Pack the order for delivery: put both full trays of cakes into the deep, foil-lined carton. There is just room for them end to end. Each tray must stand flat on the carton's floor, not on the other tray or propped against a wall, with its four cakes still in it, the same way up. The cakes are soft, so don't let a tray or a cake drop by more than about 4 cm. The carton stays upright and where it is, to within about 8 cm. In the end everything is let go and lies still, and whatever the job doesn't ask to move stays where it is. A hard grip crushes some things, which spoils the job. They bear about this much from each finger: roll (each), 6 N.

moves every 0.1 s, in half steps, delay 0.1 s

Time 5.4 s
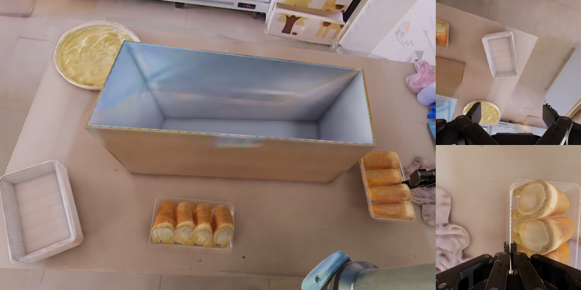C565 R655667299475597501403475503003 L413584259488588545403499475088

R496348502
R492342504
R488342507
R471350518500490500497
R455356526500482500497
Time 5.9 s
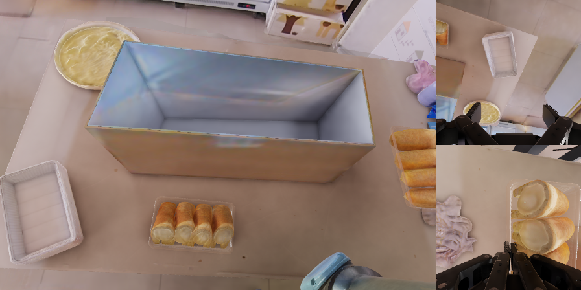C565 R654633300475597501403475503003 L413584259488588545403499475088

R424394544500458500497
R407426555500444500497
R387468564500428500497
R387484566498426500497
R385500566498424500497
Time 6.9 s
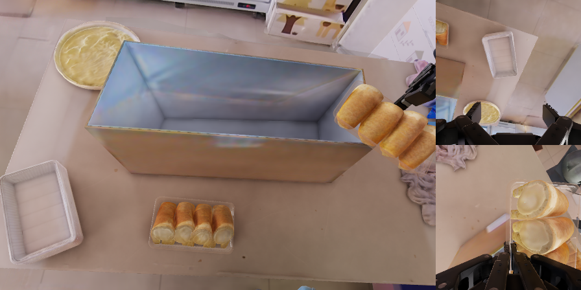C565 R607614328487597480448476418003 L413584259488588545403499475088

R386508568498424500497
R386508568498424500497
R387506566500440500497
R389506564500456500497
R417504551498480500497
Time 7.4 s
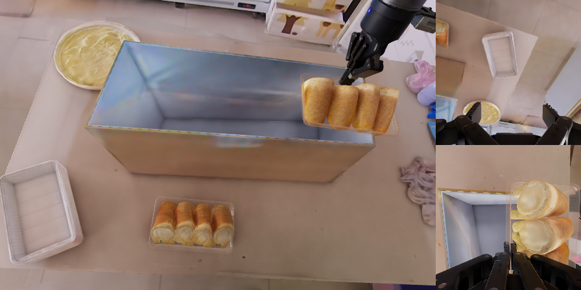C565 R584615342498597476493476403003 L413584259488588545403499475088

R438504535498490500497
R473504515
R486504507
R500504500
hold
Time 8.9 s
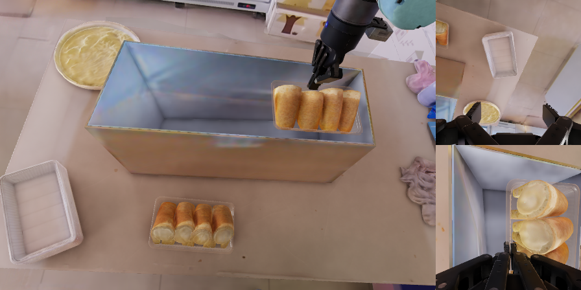C565 R574630345500598482498482402003 L413584259488588545403499475088

R500650492522500501497
R500650492522500501497
R500630494520500499497
R500616494518500499497
R500578498510500499497
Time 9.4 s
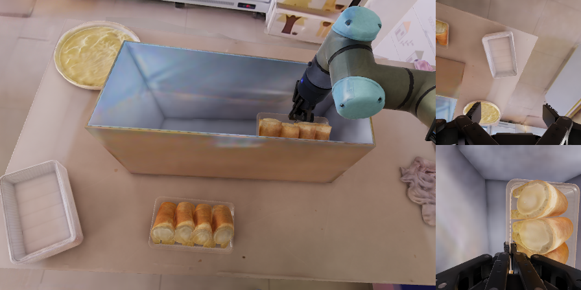C565 R574662343500600498498498400003 L413584259488588545403499475088

R500554498
R500532500
R500530500
R500526500
R500526498
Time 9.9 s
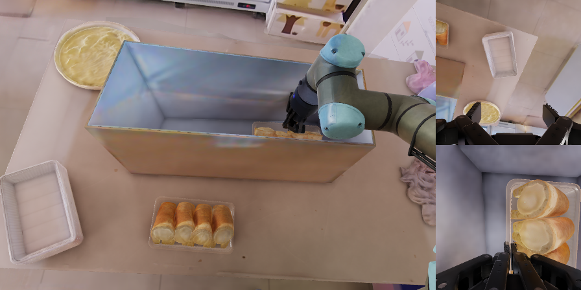C565 R574673343500600501498501400003 L413584259488588545403499475088

R500518496500500500514
R500510498500500500508
R500502498500500500507
hold
hold
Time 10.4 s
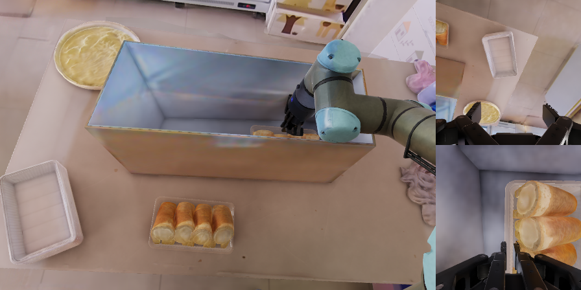C565 R574676343500600501498501400011 L413584259488588545403499475088

hold
R500482500
R500464500
R500418502500500500511
R500386502500500500511
R500354504502500500510
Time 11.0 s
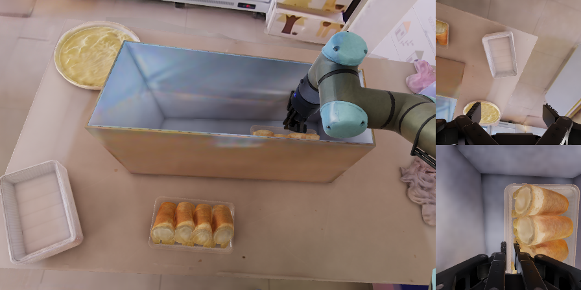C565 R574668343500600501498501400017 L413584259488588545403499475088

R500346502
R496338496
R489340491
R462364456500500500492
R438390425500500500492
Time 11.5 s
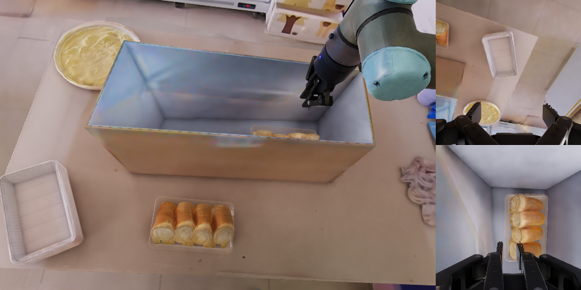C565 R573634342500600501498501400022 L413584259488588545403499475088

R414430392504500500493
R408456385
R401484377508500500500
R401496379510500499500
R401512377512502499500
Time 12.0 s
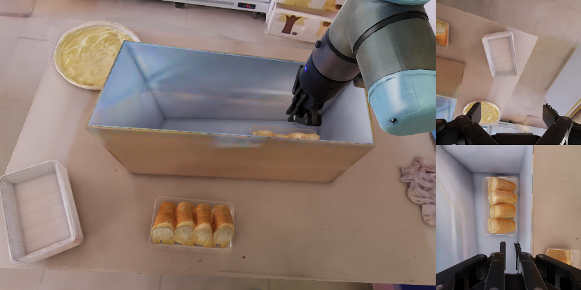C565 R554622318500600504498504400014 L413584259488588545403499475088

R401518379510502499500
R403530381510502501500
R406536383510500501500
R408550385512502499500
R408554385510502499500
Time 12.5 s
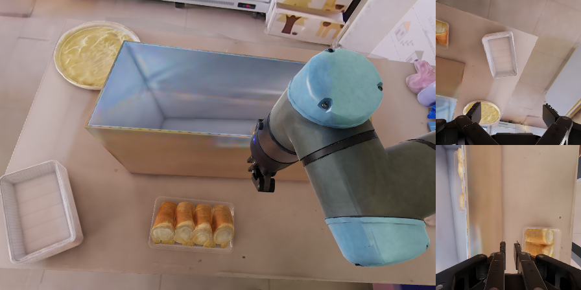C565 R532628291500599512497512401014 L413584259488588545403499475088

R412568389510502499500
R414574392510500499500
R423592402510500499500
R427602408510502499500
R444612429
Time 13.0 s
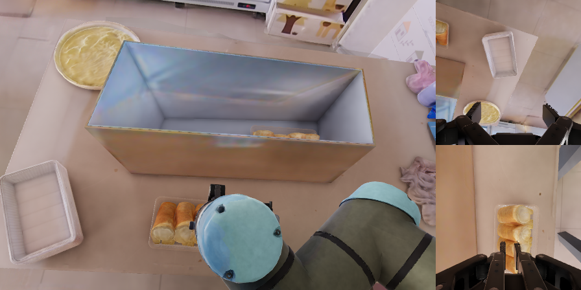C565 R512647266501598521495521402014 L413584259488588545403499475088

R455616442
R476594471
R487568483
R498530498
R500514498
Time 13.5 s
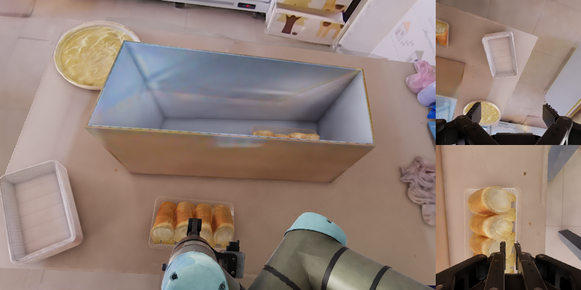C565 R506665258501597522495522403014 L413584259488588545403499475088

hold
hold
R500518498
R500536496
R498562494500504500500
R498572492
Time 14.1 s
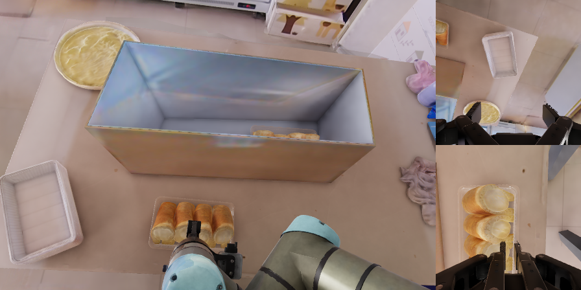C565 R505670258501597522495522403014 L413584259488588545403499475088

R498560494
R500538498
R500520500
R500520500
R500512498
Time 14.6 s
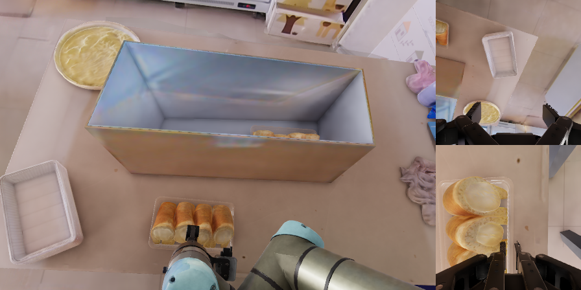C565 R505680257502597522493522403014 L413584259488588545403499475088

R500506498
R500500498500500500486
R500500498500500500486
R500498500500500500486
hold
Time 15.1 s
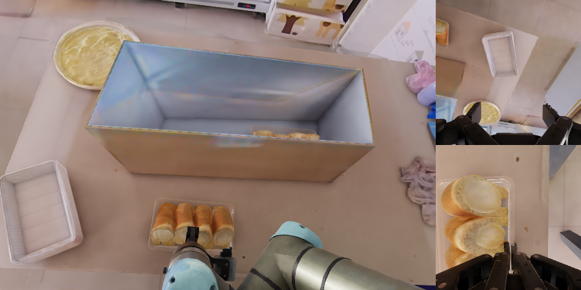C565 R505682257502597522493522403003 L413584259488588545403499475088

R500488500
R498478500502500500500
R498468502
R498466502504500500497
R498476502
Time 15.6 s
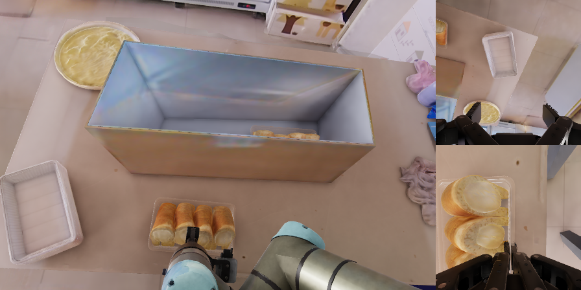C565 R505678257502597523493523403003 L413584259488588545403499475088

R498488502
hold
hold
R500480502
R500462502
R500416502500504500497
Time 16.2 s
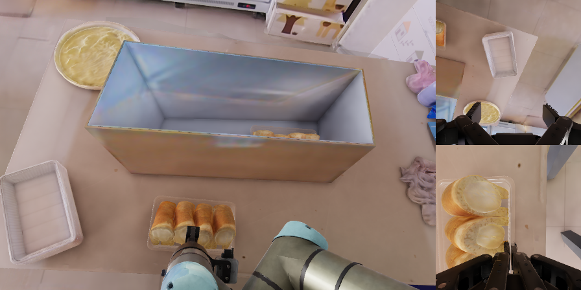C565 R505674257502597524493524403003 L413584259488588545403499475088

R500386500500506500497
R500358502502528500497
R500356502502546500497
R500362506502574500497
R502370506500584502497
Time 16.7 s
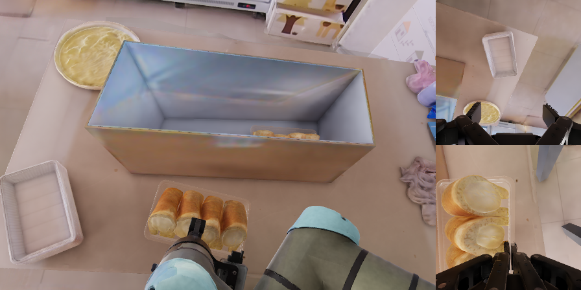C565 R505648257507597523474524407003 L413584259488588545403499475088

R505380514500596500497
R505382520500596500497
R506394544500598500497
R509406560500598500497
R511436588500600500497
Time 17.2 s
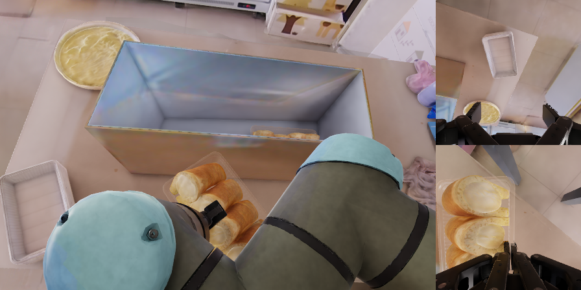C565 R506621263521597513418524448003 L413584259488588545403499475088

R514458601500598500497
R514484613500598500497
R514492615500598500497
R514504617498600500497
R514506617498598500497
